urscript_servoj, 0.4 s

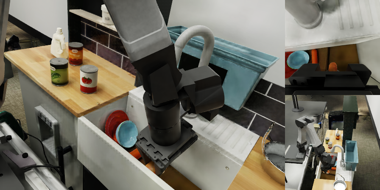R joints -37 105 45 -10 -12 -26, 255 -172 79, 39 -4 -92, -14 -99 -2, 25. Camera -26 -315 442, 69 50 -52, 65 -74 15
servoj([-0.6420, 1.8293, 0.7788, -0.1746, -0.2077, -0.4607])
rq_move(170)

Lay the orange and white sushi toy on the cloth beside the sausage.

servoj([-0.5752, 1.8780, 0.6785, 0.0467, -0.2420, -0.4815])
rq_move(255)
